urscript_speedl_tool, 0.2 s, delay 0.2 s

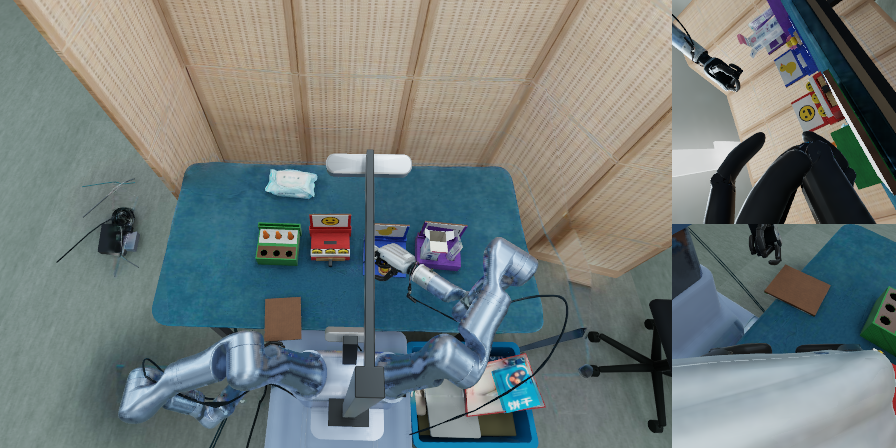R 115 1137 432, -74 58 -34, -50 -14 86, 20, tips -6 99 111, -24 115 139, -25 80 84, -39 82 69, -57 80 62. L -171 1302 241, 66 -12 74, -34 83 43, 34, tips 28 92 117, 56 119 141, 46 80 85, 53 84 62, 67 80 48. Camera 1366, 0 88 47, 100 0 0

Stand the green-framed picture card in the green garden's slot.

speedl(in_tool([0.000, 0.000, 0.000, 0.00, 0.00, 0.00]), a=5) # right
rq_move(191) # right
set_thumb([0.000, 0.000, 0.000]) # right
set_index([0.000, 0.000, 0.000]) # right
set_middle([0.000, 0.000, 0.000]) # right
set_ring([0.000, 0.000, 0.000]) # right
set_little([0.000, 0.000, 0.000]) # right
speedl(in_tool([0.027, 0.039, -0.012, -0.24, -0.51, -0.48]), a=5) # left
rq_move(173) # left
set_thumb([0.000, 0.000, 0.000]) # left
set_index([0.000, 0.000, 0.000]) # left
set_middle([0.000, 0.000, 0.000]) # left
set_ring([0.000, 0.000, 0.000]) # left
set_little([0.000, 0.000, 0.000]) # left
